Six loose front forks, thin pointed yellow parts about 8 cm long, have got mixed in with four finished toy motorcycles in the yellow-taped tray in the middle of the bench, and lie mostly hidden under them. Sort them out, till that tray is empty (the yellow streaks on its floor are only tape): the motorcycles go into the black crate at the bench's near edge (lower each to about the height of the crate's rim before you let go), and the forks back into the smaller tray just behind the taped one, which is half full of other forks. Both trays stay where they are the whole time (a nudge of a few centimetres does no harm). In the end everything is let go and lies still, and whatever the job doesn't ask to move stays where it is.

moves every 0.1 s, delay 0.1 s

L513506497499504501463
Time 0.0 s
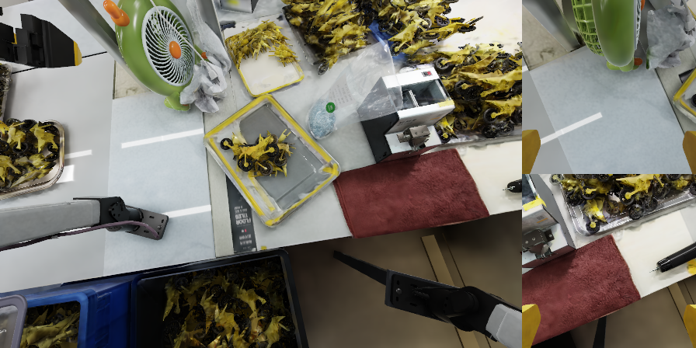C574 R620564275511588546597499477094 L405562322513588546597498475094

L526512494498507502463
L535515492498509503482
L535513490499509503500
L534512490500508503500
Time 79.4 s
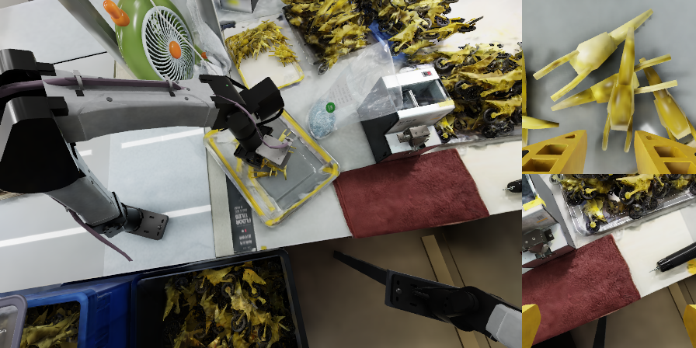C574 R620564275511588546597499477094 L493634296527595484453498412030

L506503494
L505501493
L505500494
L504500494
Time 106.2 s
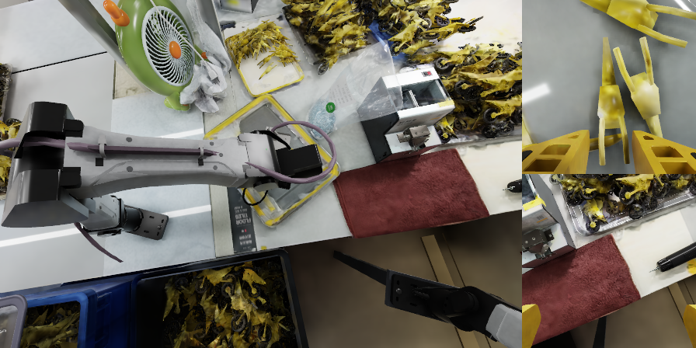C574 R620564275511588546597499477094 L499633288506595531598500479027

L503507507
L501507505
L501504503
hold
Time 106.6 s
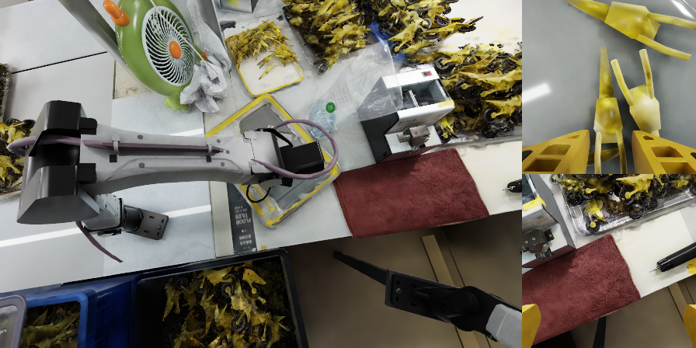C574 R620564275511588546597499477094 L500635290505595530598501480027

hold
hold
hold
hold
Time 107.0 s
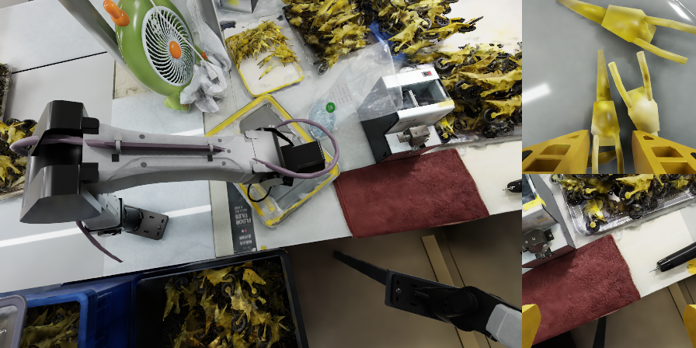C574 R620564275511588546597499477094 L500635290505595530598501480027

hold
hold
hold
L500500499500500500474
L500500499500500500474
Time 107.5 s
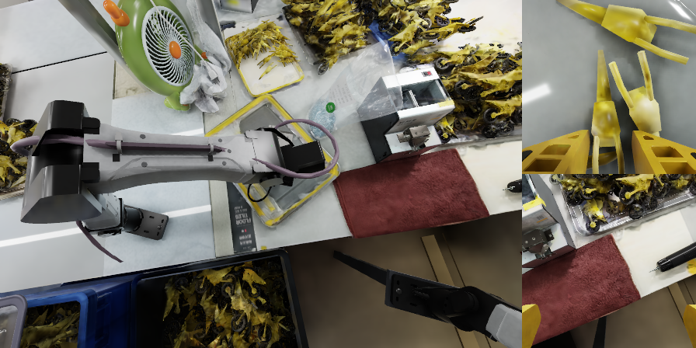C574 R620564275511588546597499477094 L500635290505595530598501479022

L500500499500500500483
L500500500500500500483
L500500500500500500483
L504486501501500496490
L508472502502500492490
L511459508503501491490
L513447514505503491490
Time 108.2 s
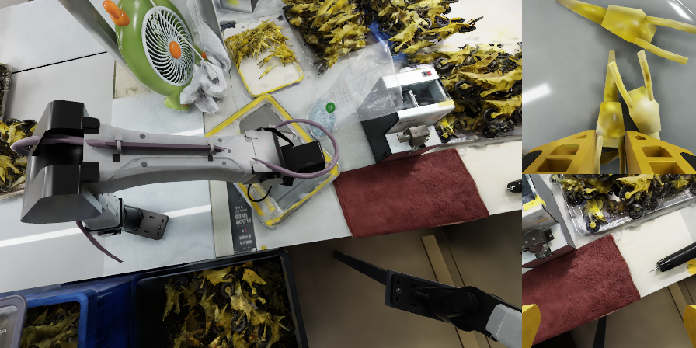C574 R620564275511588546597499477094 L501634290505595531598501479018

L513445526506505491490
L511450534507506492490
L504462541507507494490
L501471543508508495490
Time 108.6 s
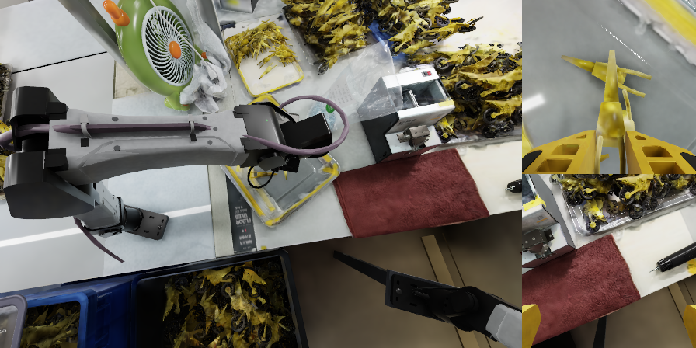C574 R620564275511588546597499477094 L504623300512593534597496476018

L499476544508508495490
L502477544508509494490
L501478543508509495490
L501479542507510495490
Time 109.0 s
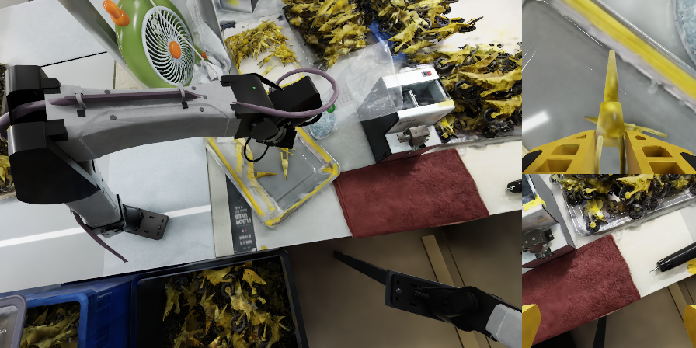C574 R620564275511588546597499477094 L502622315516591538595496470018

L503481542507510495490
L503483542507510496490
L503487542506510497490
L503492541506510498490
